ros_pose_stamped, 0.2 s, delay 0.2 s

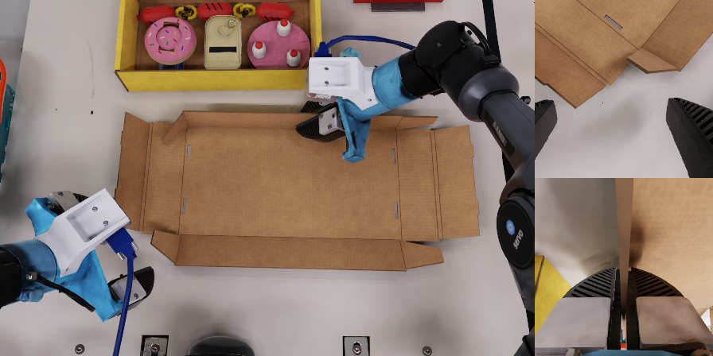R 395 -83 167, -2 62 -78, -100 2 4, 2. L 206 175 203, 28 -29 -92, -78 -62 -4, 95. Camera 122 -29 834, 27 1 -96, 0 -100 -1
right_pose: {position: {x: 0.3955, y: -0.0832, z: 0.1667}, orientation: {x: -0.656, y: 0.679, z: 0.243, w: 0.222}}
right_gripper: {position: 0.0025}
left_pose: {position: {x: 0.2062, y: 0.1746, z: 0.2034}, orientation: {x: 0.880, y: -0.430, z: 0.192, w: 0.069}}
left_gripper: {position: 0.0946}

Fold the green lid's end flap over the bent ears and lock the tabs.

right_pose: {position: {x: 0.3972, y: -0.0802, z: 0.1677}, orientation: {x: -0.664, y: 0.671, z: 0.239, w: 0.227}}
right_gripper: {position: 0.0000}
left_pose: {position: {x: 0.2026, y: 0.1499, z: 0.1820}, orientation: {x: 0.875, y: -0.435, z: 0.210, w: 0.038}}
left_gripper: {position: 0.0958}
